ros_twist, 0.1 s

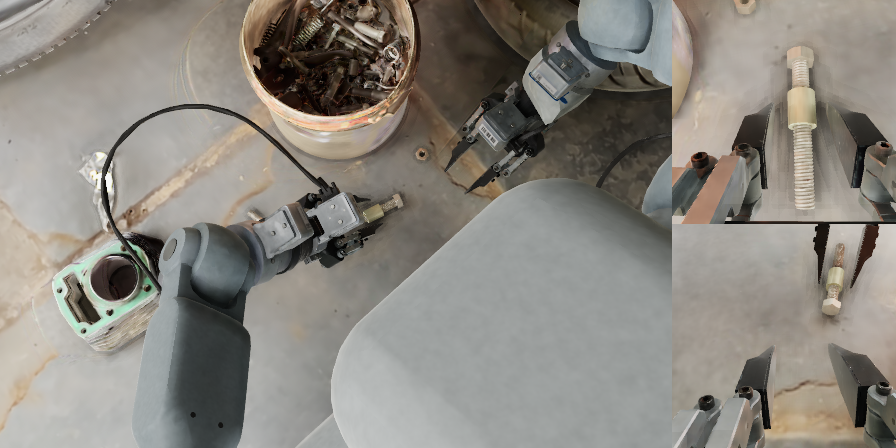R 197 -234 68, 0 71 -70, 100 0 0, 36. L 243 -125 13, -18 -68 -71, -97 25 0, 33. Camera 95 66 1445, 12 -10 -99, -67 -75 0

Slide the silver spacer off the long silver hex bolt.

right_twist: {linear: {x: 0.000, y: 0.000, z: 0.000}, angular: {x: 0.00, y: 0.00, z: 0.00}}
right_gripper: {position: 0.036}
left_twist: {linear: {x: -0.003, y: 0.003, z: -0.002}, angular: {x: 0.00, y: 0.00, z: 0.00}}
left_gripper: {position: 0.000}
